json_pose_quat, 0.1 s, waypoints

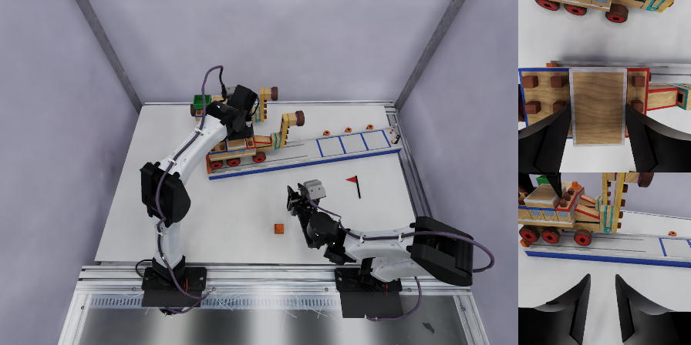R 240 -75 177, 97 25 0, 25 -97 -2, 29. L 432 118 197, 62 13 -77, 19 -98 -2, 63. Camera -173 15 960, 51 2 -86, 1 -100 -2
{"right": {"position": [0.240, -0.075, 0.177], "rotation": [0.096, -0.701, -0.083, -0.702], "gripper": 0.029}, "left": {"position": [0.432, 0.118, 0.197], "rotation": [0.040, -0.938, -0.087, -0.333], "gripper": 0.063}}

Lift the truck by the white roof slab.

{"right": {"position": [0.241, -0.075, 0.177], "rotation": [0.092, -0.702, -0.079, -0.702], "gripper": 0.030}, "left": {"position": [0.439, 0.111, 0.188], "rotation": [0.020, -0.942, -0.078, -0.326], "gripper": 0.022}}
